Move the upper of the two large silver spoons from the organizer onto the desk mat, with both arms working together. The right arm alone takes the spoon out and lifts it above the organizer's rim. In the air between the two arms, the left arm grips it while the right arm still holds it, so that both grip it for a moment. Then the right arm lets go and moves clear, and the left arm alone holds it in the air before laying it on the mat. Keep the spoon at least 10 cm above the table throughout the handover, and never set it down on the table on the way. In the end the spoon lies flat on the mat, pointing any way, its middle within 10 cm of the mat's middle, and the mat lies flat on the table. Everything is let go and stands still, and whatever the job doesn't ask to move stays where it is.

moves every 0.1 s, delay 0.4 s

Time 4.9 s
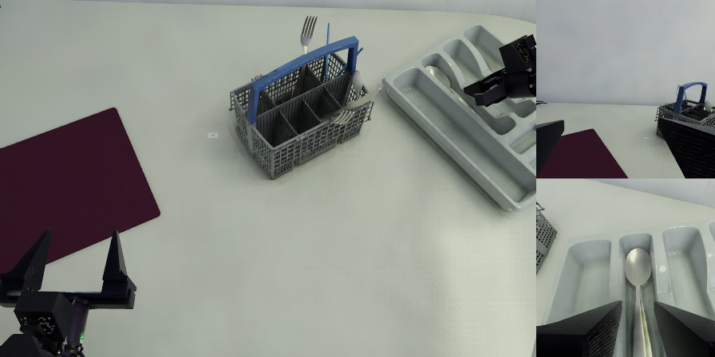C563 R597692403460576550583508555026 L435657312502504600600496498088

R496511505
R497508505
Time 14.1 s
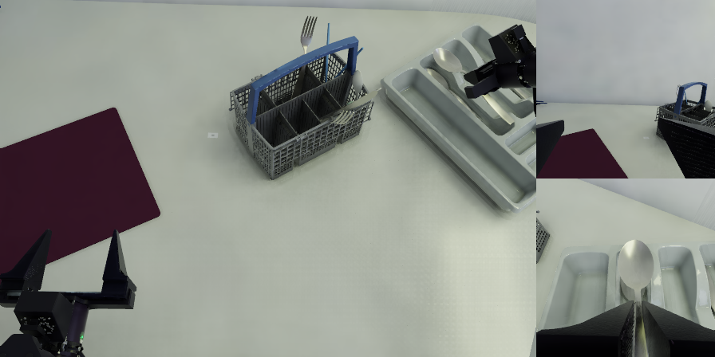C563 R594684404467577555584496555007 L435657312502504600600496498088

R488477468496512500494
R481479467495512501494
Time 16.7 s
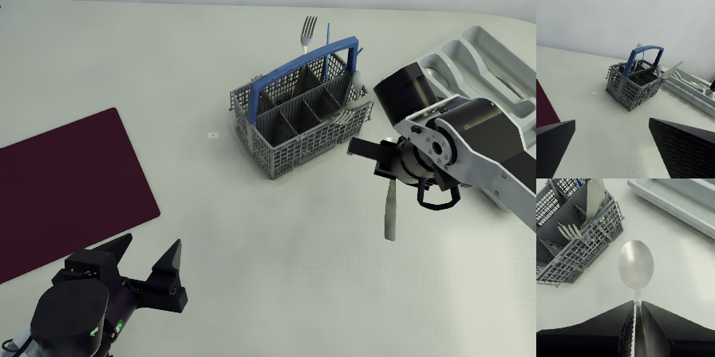C563 R542663337503594535596508472007 L464653307529550582595479479067

R465500483497507500494 L537494480495509510495
R466500485497504500494 L534494480497509510493
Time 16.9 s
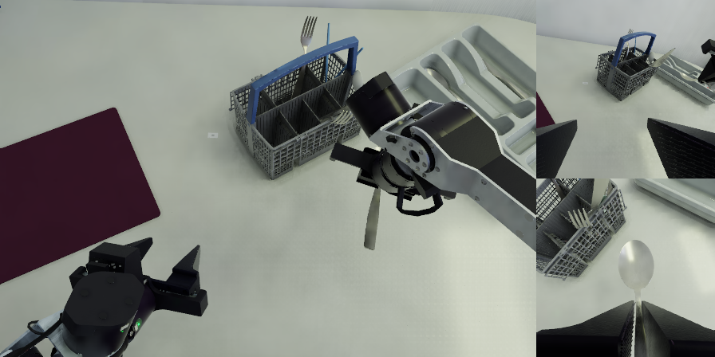C563 R535662333504595532594507466007 L471652304531557576595481475063

R471500489498502500494 L530495482498508508495
R477500492499502500494 L524496485499506507500
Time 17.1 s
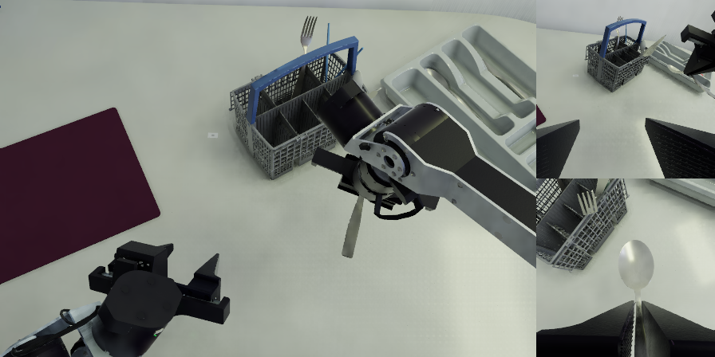C563 R529662329506595529591507460007 L477650301531562572595485472059

R481501493 L518497487499505506500
R484501495499501500494 L515498489500504504500
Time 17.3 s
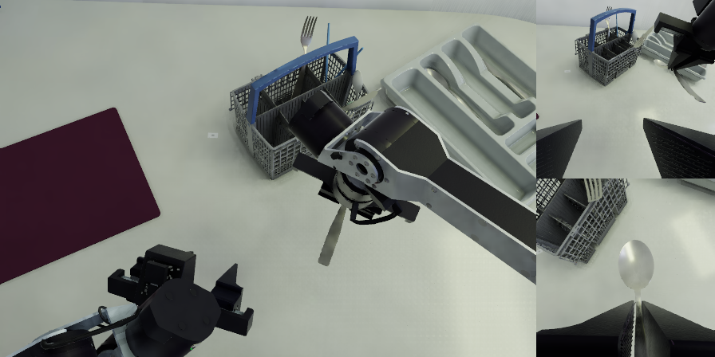C563 R523662326507596527590506456007 L483649298531566569594490467055

R487501496 L512498491500503503500
R490500497 L509499492500503503500
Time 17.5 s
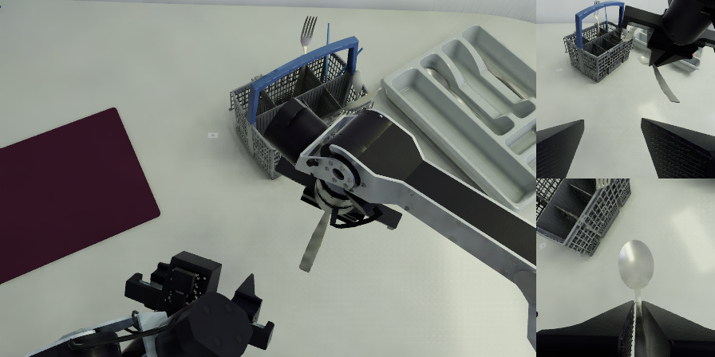C563 R518662324507596526589506454007 L488648295531568567593494464053

R491500497 L507498494501502503500
R491500497 L506498495501501502492
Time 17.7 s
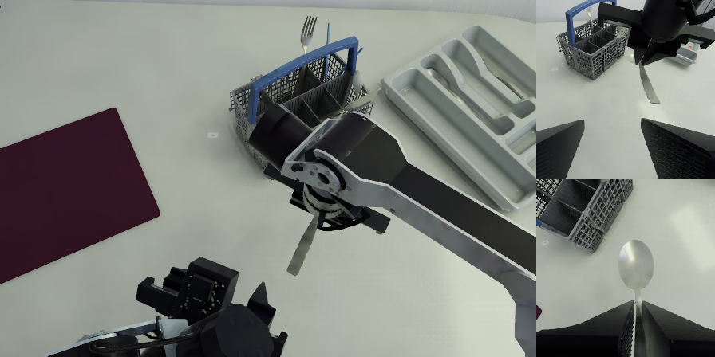C563 R515662323507596525588505454007 L491648293531569566592496462053

R491501497 L507499494500502502492
R492501497 L507498494500502502495
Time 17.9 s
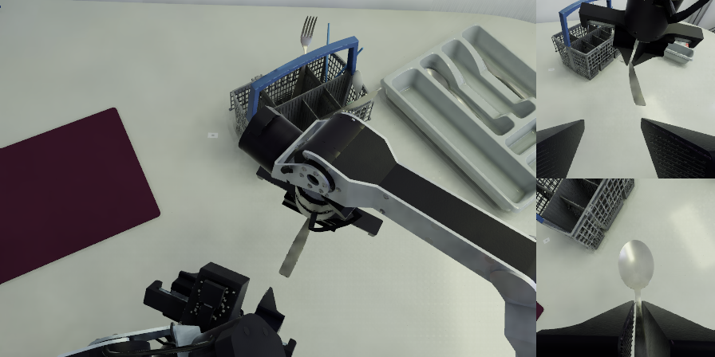C563 R513662322507597525588505453007 L493648292530569565591498460053

R494500498 L505499496
R497500499 L502499498
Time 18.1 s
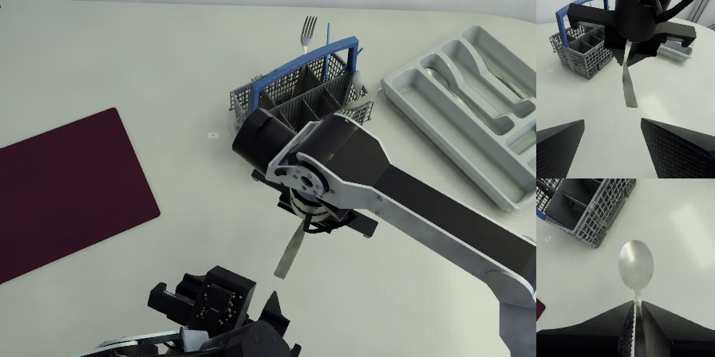C563 R512662322507597525588505453007 L493647291530569565591499459049

hold
hold
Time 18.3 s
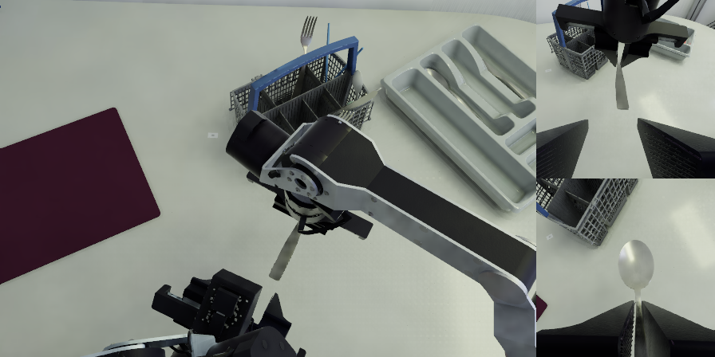C563 R511662321507597525588505453007 L495647290530570565591499458045

hold
L505503508499499502500
